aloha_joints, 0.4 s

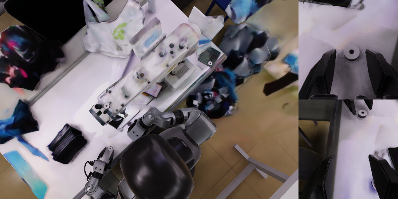R joints -15 -11 50 -37 -30 49 63, 107 84 67, -7 80 -60, 100 8 -1, 41. L joints 19 53 2 26 -33 -40 -70, 123 235 16, 41 -77 -50, -88 -47 0, 37. Camera 147 -59 792, 5 -4 -100, -66 -75 0
[0.333, 0.928, 0.032, 0.454, -0.568, -0.700, -1.230, 0.46, -0.266, -0.198, 0.866, -0.649, -0.516, 0.849, 1.106, 0.51]

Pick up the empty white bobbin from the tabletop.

[0.322, 0.922, 0.028, 0.457, -0.558, -0.699, -1.229, 0.46, -0.266, -0.198, 0.866, -0.649, -0.516, 0.849, 1.106, 0.52]
